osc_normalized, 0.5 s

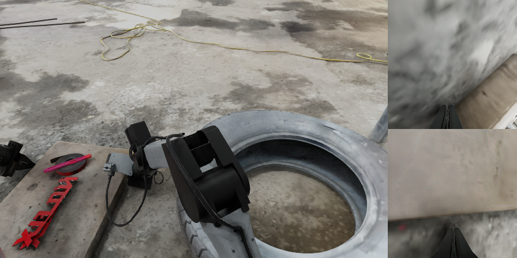R 430 171 10, 38 46 -81, 89 4 44, 1. L 421 509 8, 48 -43 -77, 78 -20 59, 3. Camera -126 -109 630, 79 15 -59, 18 -98 0

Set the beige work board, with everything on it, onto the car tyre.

[0.002, -0.002, 0.001, 0.000, 0.000, 0.000, 0.97, 0.000, -0.001, -0.001, 0.000, 0.000, 0.000, 0.96]
